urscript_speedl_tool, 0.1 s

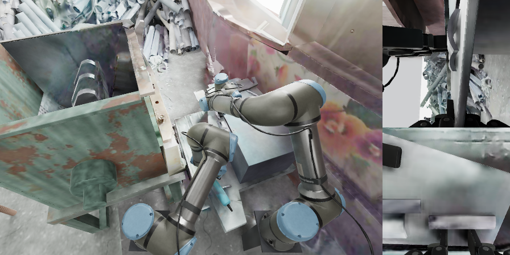R 173 914 830, 7 100 5, -29 -2 96, 26. L 105 931 734, -7 -4 100, 3 100 4, 7. Camera 920, -3 79 62, 100 3 0

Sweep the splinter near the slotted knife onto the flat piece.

speedl(in_tool([-0.023, -0.002, -0.048, 0.00, 0.00, 0.00]), a=5) # right
rq_move(178) # right
speedl(in_tool([0.000, 0.000, 0.000, 0.00, 0.00, 0.00]), a=5) # left
rq_move(255) # left
